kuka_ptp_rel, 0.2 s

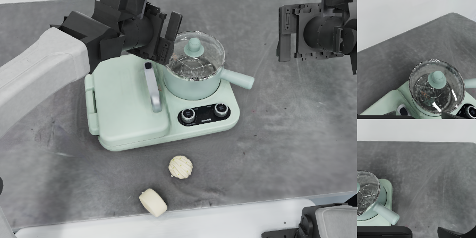R joints 1 72 75 -44 1 0, 335 -300 249, 76 0 -65, 1 -100 1, 73. L joints -39 104 95 -26 -3 -2, 399 -11 228, 68 -47 -57, -57 -82 0, 73. Camera -116 7 760, 52 -7 -85, -12 -99 1

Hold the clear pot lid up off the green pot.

R: GRIP(73.2)
L: PTP_REL {A1 -0.96, A2 2.69, A3 2.83, A4 0.18, A5 0.77, A6 0.59}
L: GRIP(73.5)
